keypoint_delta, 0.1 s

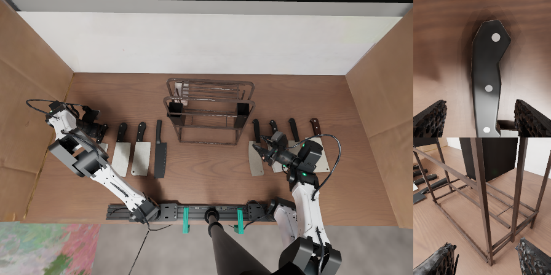R 219 700 269, -73 26 64, 66 2 75, 45. L -526 857 371, 3 98 18, 99 0 -15, 56. Camera 895, 1 93 38, 100 -1 0

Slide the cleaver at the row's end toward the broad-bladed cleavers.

R500500500497500496503500503 L504515496508500496499503498
